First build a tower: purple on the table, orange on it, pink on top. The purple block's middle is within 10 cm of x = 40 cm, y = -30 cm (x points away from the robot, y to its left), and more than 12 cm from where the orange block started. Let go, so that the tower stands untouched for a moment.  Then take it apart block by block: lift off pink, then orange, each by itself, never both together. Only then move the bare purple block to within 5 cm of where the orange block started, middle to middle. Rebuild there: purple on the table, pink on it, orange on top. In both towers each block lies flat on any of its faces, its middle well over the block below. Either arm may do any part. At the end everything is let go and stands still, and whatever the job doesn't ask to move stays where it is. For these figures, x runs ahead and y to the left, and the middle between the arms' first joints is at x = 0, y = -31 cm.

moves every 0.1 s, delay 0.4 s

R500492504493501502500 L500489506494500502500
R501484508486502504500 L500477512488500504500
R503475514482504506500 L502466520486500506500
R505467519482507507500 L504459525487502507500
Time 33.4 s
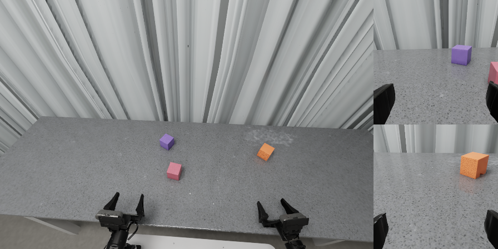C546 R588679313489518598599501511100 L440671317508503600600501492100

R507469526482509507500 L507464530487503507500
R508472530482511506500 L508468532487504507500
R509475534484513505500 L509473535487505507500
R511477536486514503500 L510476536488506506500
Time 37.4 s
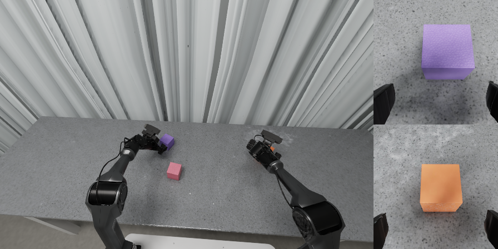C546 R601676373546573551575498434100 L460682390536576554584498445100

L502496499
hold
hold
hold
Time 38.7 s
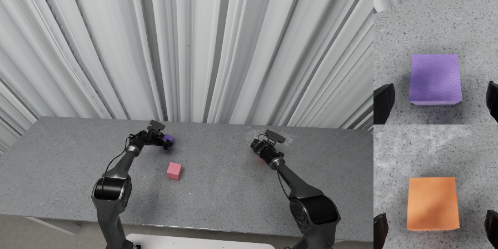C546 R611683379547574548573497432100 L469681397540573555583497444100

R500508503501499500460 L500504506502500501460
R499504501501500501463 L499501504502500501462
R499502501500500501481 L499499504502500501481
R499503500500500501485 L499499504502500501486
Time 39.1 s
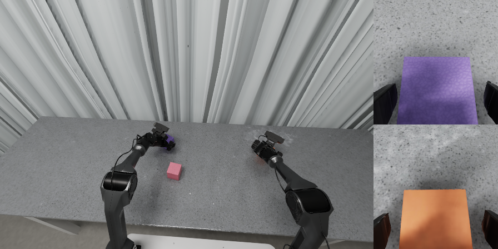C546 R614690384547573549574498433080 L471690401540573555583496445080

R499502500500500500486 L499499503502500501486
R499502500500500501486 L499499503502500501486
R497488500500498501490 L501486501501502501490
R496475500500496500490 L503473499501504501490
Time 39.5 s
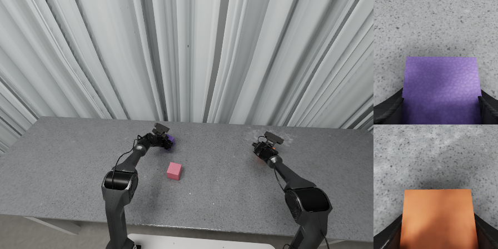C546 R614690384547573550574498433057 L471691401540573555583496445056

R491463499500490500490 L508463495500510500490
R487453499501486500490 L511458491499514500490
R490463499502489500490 L507468491500511500490
R494477501502494500490 L501480493500506501490
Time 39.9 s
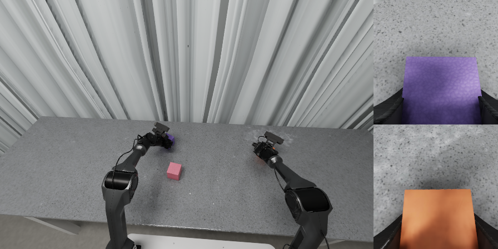C546 R613690384546574550575498434056 L472688403540573556583498444056

R497488502 L498491495
R498491503 L497495496
R498491503 L497495497
R498491503 L497495498
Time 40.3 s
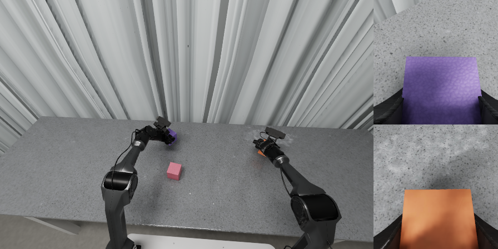C546 R610680383540574554582497443056 L476678401547572551575498434056

R498493503 L498495498
R499494502 L498496499
R499496501 L499497499
R499498500
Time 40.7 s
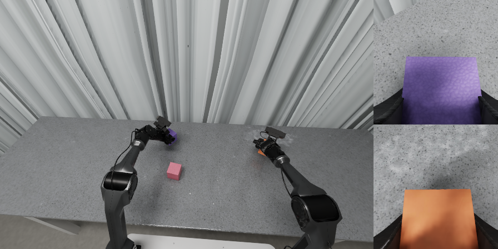C546 R610679383540574555582498443056 L475678401547573550574498433056

hold
hold
hold
hold
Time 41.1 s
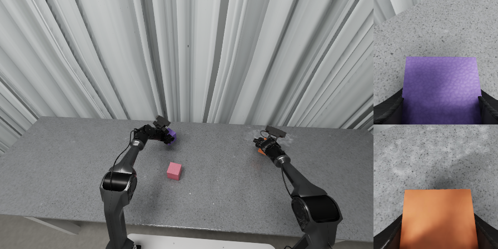C546 R610678384539573556583498444056 L474677400546573550575498434056

R488499493500493500490 L512502494500501500490
R477497486500486500490 L524503487500502500490
R467497481500481500490 L534505482
R463498481500479500490 L538506481500503500490
R461499481499478500490 L537506482
R460500481499478501490 L536506483501502500490
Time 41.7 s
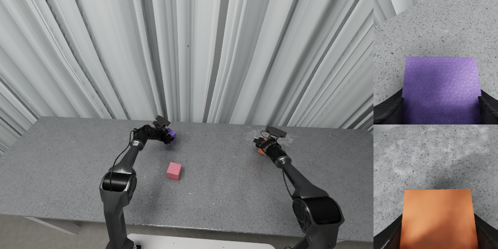C546 R609676382537573558585499447056 L476677399547573550575498433056

R461501480499478501490 L535506483501502500490
R460501481500478501490 L535506483501503501490
R459501481500477501490 L535506483
R458501482500477502490 L535507483501502501490
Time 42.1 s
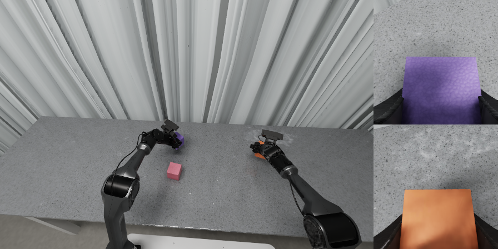C546 R598673375523573564595498468056 L489678392549573548572497431056

R458501482500478502490 L535507483502502501490
R458501483500478502490 L534507483502502501490
R457501483500478503490 L534506484502502501490
R457501484500478503490 L534506484
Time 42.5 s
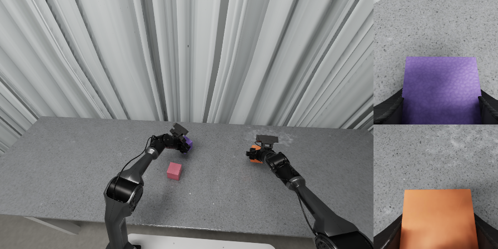C546 R587671367507574567600498492056 L501679385550573546570497428056

R457501484500479503490 L534506484502502501490
R457501483500479503490 L534506484502502501490
R458502482499479504490 L533510485502503501490
R458502481499479504490 L533514487502502501490
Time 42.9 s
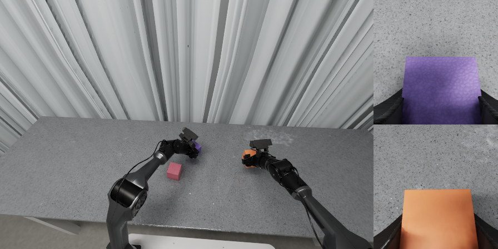C546 R575669359491574567599498516056 L512681378552573544568496427056

R457502481499480504490 L525521492503502501490
R457502482498480504490 L517527497503501502490
R458502482498481505490 L508527501503501502490
R457501481497481505490 L503524503502500502490
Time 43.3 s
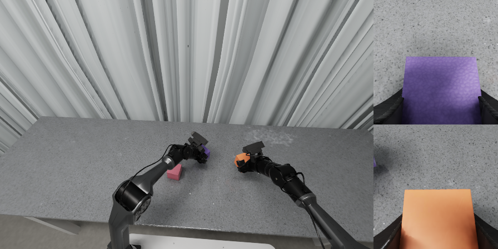C546 R564667352475574563591497540056 L523681371553573542565496424056

R468501489498487505490 L502517504503500502524
R479502497498494505490 L502511504503501502524
R486501503498499506490 L502508504503501501516
R488501504498501506490 L502508503502501502500
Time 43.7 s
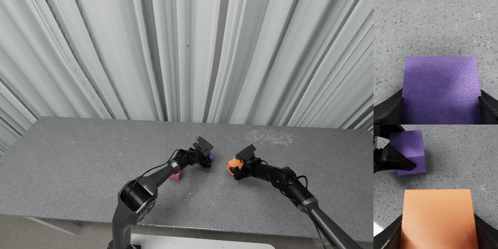C546 R553666345461574555579496561056 L527688369553574542565496424056

R488501505498501506490 L501508503
R489501505498501506490 L501508503
R491502505498501506490 L501506502
R494502504499501504490 L494494496502501501521
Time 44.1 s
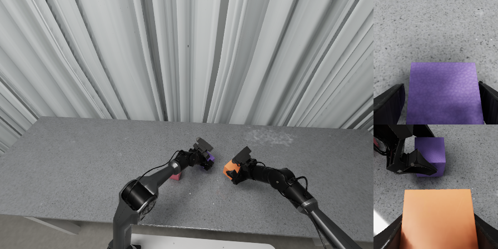C546 R550666343459575552575496566056 L527688369553573543565496424078

R497502503 L487483489501500500521
R499502502 L481473484501500500510
L478467483
L473471482500497500500
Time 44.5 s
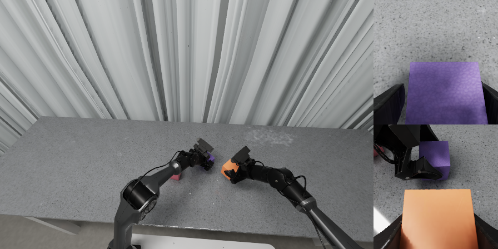C546 R548666343455573551575501566056 L527690370552574543565498424089

L469477480499494501500
L465486480499489501500
L463492480499487501500
L462498481499485500500
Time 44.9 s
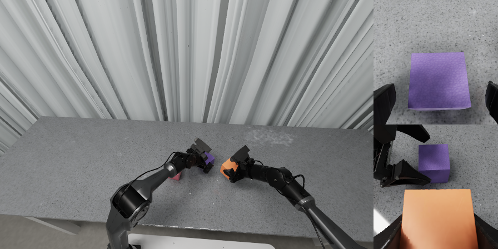C546 R548666344455573551576501565056 L522681364553572544565499424098

L464499483500484500500
L465500483501484500500
L466500483501484500500
L466501483501484501500
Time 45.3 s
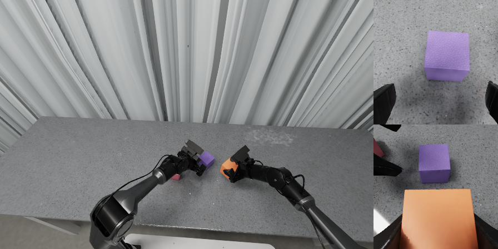C546 R547666344455573551576501565056 L510677357546573550575499433098

L466502483501484501500
L466504484500485502500
L469506486499487503500
L473507489499489504500
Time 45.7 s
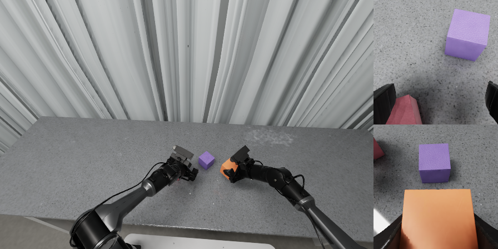C546 R547666344455573551576501565056 L498676351537572559586498449098

L481507494499493505500
L482508495499494506500
L483509496499495506500
L483509496498495506500
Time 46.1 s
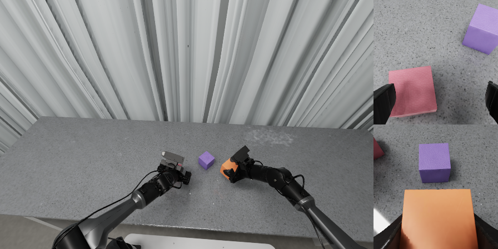C546 R548666344455573551576501565056 L490674345529571564593496463098

L484509497498495507500
L484509497498495507500
L484510497499495507500
L484510497499495507500
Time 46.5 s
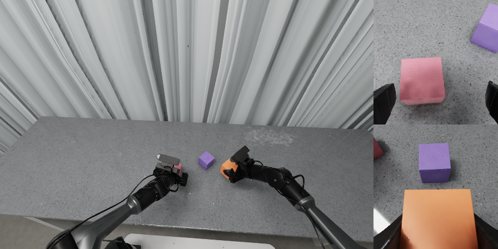C546 R548666344455573551576501565056 L486674343526570566595495468098

L485510498499496508500
L488509500499497508500
L490509501499499508500
L491510502498499508500
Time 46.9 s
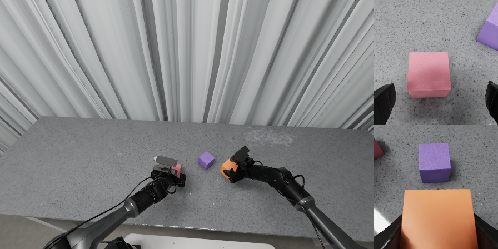C546 R548666344455573551576501565056 L484674342523570567596494473098

L491510502498499508500
L491510502498499508500
L492509502499500507500
L495507502499500505500
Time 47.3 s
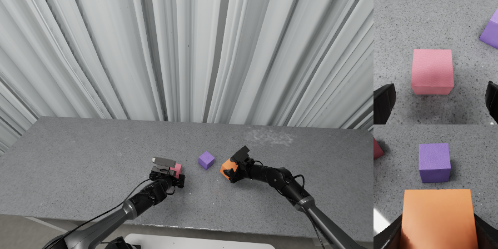C546 R548666344455573551576501565056 L483673341522570568596494474098

L497505502499500503500
L498503501
L498501501
hold
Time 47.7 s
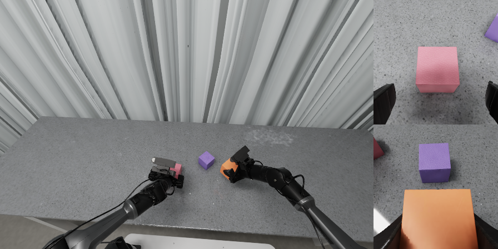C546 R548666344455573551576501565056 L481675341519572567597499474098

hold
hold
hold
R491500510 L503506510
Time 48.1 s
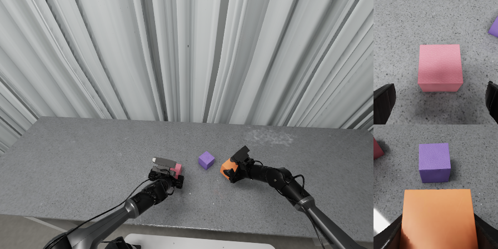C546 R548666344455573551576501565056 L481676342518572567597500474098

R482501521 L506511520
R475500529500499500490 L510516527
R474497533 L512516529
R474496533 L512518526502501498500
R474495533 L511520521502500497500
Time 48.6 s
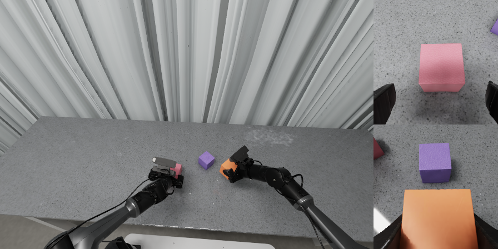C546 R545667346455574550576502565056 L480679344516574566597501475098

R474494532503499500490 L508517515502500497495
R474492532503499500490 L506513511502500497495
R477492529503499500490 L504507505502500497460
R480492526503499500490 L502502502501499498460
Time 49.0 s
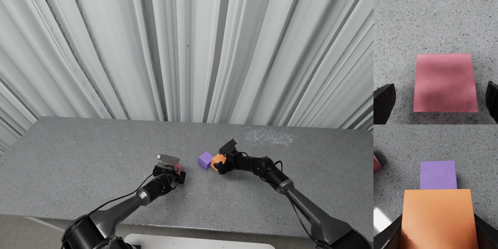C546 R536670356454575548575503566056 L483687352515574565597503475098

R486496518503499500490 L500498500501499498462
R492499511503499500490 L500496499501499498481
R496499506503499500490 L500496499501499498488
R498496504504499501490 L499497499500499498488
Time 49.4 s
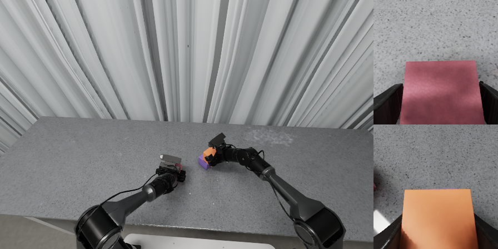C546 R527672367454575548574503567056 L484691355517573566597502474061

R499497502504499501490 L499497499500499499488
R501499500503499500490 L500497499
R502498499502500500524 L500484499
R502498498502500500524 L500472499501500499490
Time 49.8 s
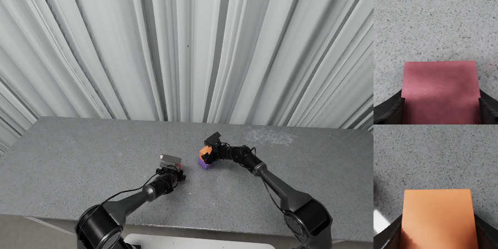C546 R525675370454575547574503567056 L484691355517573567597501474054

R502497497501499499516 L504463498501504500490
R501493498 L508460498501507500490
R501489499 L513460496501512500490
R501488499503499500500 L516461494501515500490
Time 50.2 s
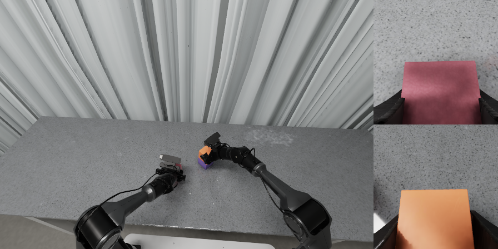C546 R525677370454574548574502567077 L484689354517573566597500475054

R509486489503499500521 L520462493501518499490
R518484480502499500521 L522461494501519499490
R525486474501500500510 L524460494502520498490
R528490473 L524459494503520497490
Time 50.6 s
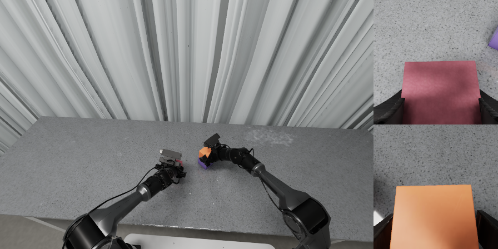C546 R525678370454575548574503567079 L487677353523574564594501466054

R528493472 L524458495503520496490
R528494471 L524458495503519496490
R528495471 L525457495503519496490
R527496471 L525458494503519496490
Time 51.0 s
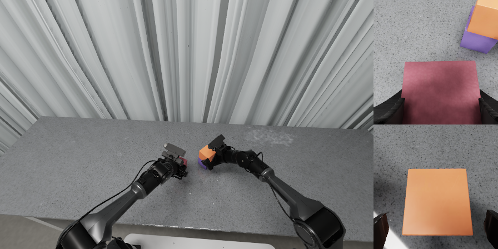C546 R531673363453573549573501568099 L493667349535576555584501446054

R518500481 L520470498502513495490
R516502483 L514484501502506495490
R516503484 L510493504501502495490
R517504483 L509494505501500495490
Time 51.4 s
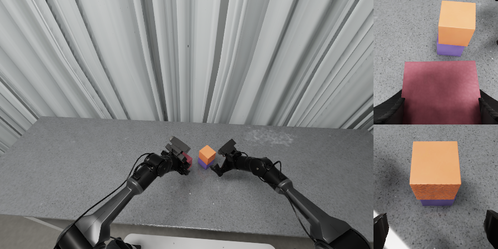C546 R540668353453572551573500568099 L498655346546575547571501429054

R511506488 L509494505501500495490
R509507490497500500500 L509493505501500495490
R508507491497500500500 L507494505502500496490
R508507491496500500500 L505494504502500497490
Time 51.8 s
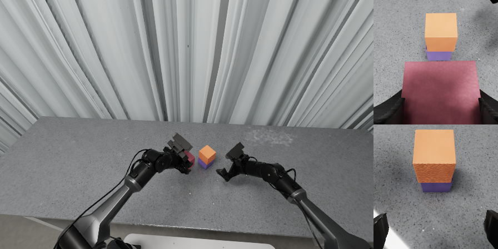C546 R545666347453572551573499568099 L500652345549575544566501425054

R507507492496500500500 L503496503
R507508493496500500500 L502498502
R506509493496501500500
R506509493496501500500
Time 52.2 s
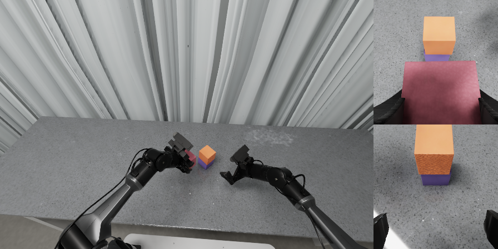C546 R548665344453571552573499568099 L501651346551574544566499425054

R505509494495501500500
R504510497495500500500
R502511499495500500500
R501511500495500500500
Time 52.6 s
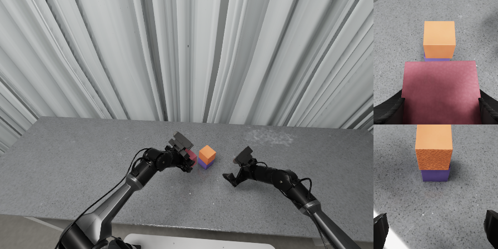C546 R550664342453571552573498568099 L502651346552573545566499425054

R500511500495501501500
R499511500495501501500
R499510500496500500500
R499508500497500500500
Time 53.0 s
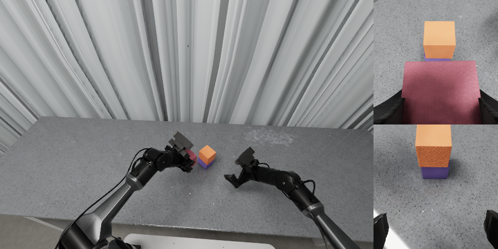C546 R551663341453571552573498568099 L502651346552573545566499425054

R500506500
R500503500
hold
hold
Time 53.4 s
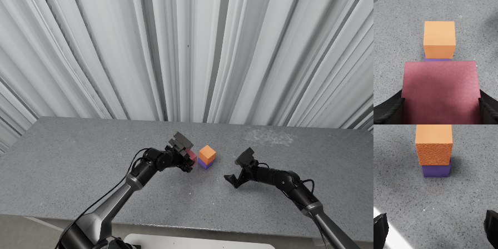C546 R551665341453573550573500568099 L502651346552573545566499425054

hold
L510500508
L521501517
L529502523
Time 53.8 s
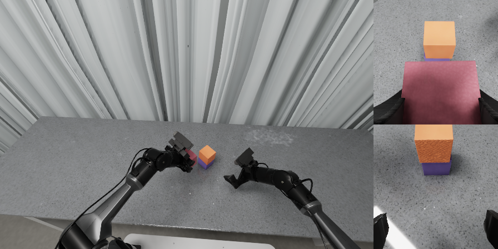C546 R551666341453573550574501568099 L502651346552573545566499425054

L531503524
L531503523500501500490
L531501522
L531500522
L530499521
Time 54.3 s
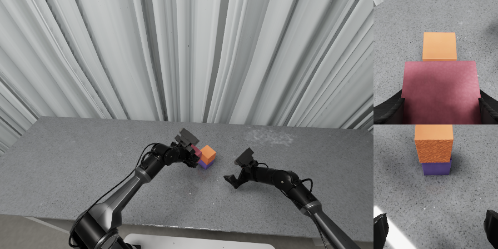C546 R551666341453573550573501568099 L510652354552573544566499425054

L526499517500501501490
L523499514
L515502508
L509504503
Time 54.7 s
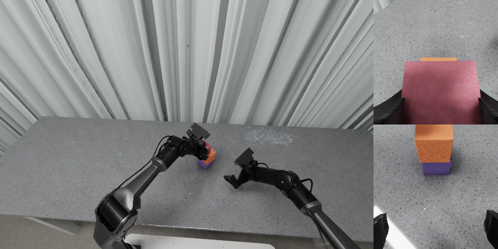C546 R551666341453573550573501568099 L522654363553573544565498424054

L503504498
L501501497
L500499496
L499498495
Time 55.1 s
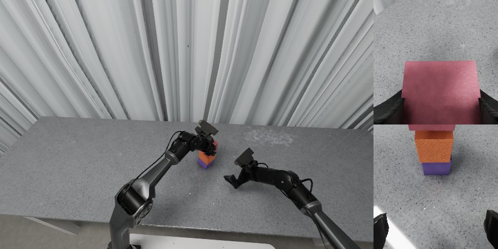C546 R551666341453573550573501568099 L528659368552575542565498424054

L499496494502501499526
L498494493502501500526
L498492493501501500517
L498489493
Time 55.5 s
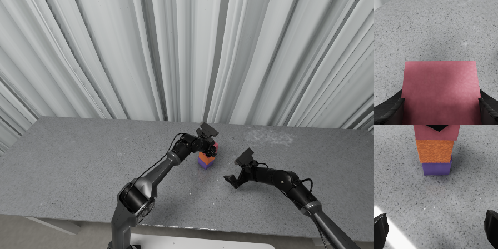C546 R551666341453573550573501568099 L529662369552574543565498424054

L498488493
L498488494
L499489494
L489489487501501499520
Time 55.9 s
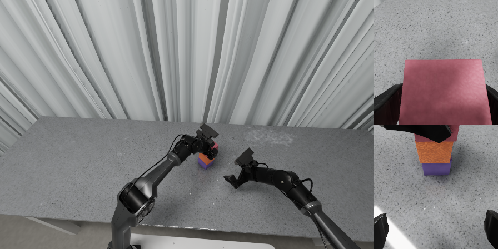C546 R551666341453573550573501568099 L529664369551574543565498424079

L480490480501501500520
R494492507 L473491477501500500510
R487484513 L471491479
R482476518 L470492480
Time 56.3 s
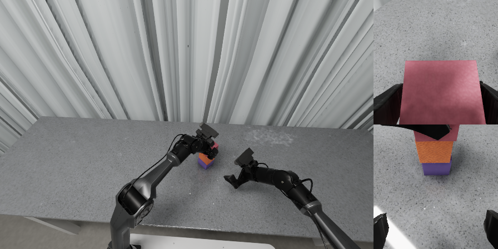C546 R551666341453573550573501568099 L528661367552574543564499424089

R481472520501502500500 L470493481
R481471520 L471494480
R481470520 L471496480
R488478513 L481500488
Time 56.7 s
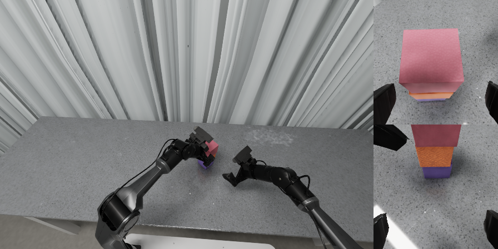C546 R547663344453574549573502568099 L519657358553573543563500423098

R489479512 L483502490
R490478512503501500500 L483505490497500501500
R489476513503501500500 L483506488496500501500
R494480509503502500500 L489507493497500501500
